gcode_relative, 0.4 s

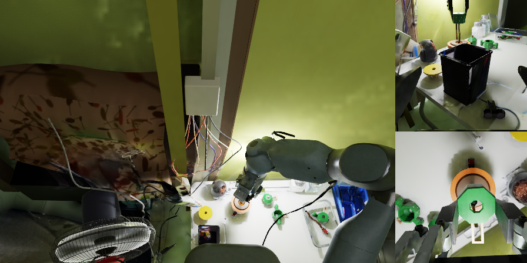R 403 -115 139, -9 6 -99, 53 85 0, 39. L 189 96 127, 67 -74 -9, -74 -67 0, 101. Camera 15 54 1300, 49 1 -87, 2 -100 0

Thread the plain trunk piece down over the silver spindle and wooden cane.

T1 G91 G1 X-0.3 Y-0.5 Z-11.0 A0.0 B0.0 C0.0 S0.2
T2 G91 G1 X0.0 Y0.0 Z0.0 A0.0 B0.0 C0.0 S101.3
